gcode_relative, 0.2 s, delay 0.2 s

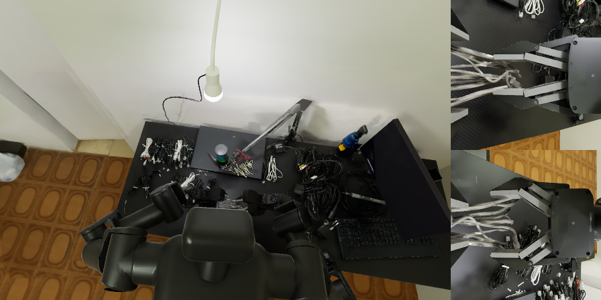R 249 -69 150, 1 71 -71, 100 -1 0, 36. L 249 -11 141, 0 -70 -71, -100 0 0, 75. Camera 4 -14 1261, 41 2 -91, 9 -100 2

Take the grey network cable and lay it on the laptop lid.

T1 G91 G1 X0.0 Y0.0 Z0.0 A0.0 B0.0 C0.0 S65.6
T2 G91 G1 X-0.1 Y-0.6 Z0.6 A0.1 B-0.1 C0.1 S33.2
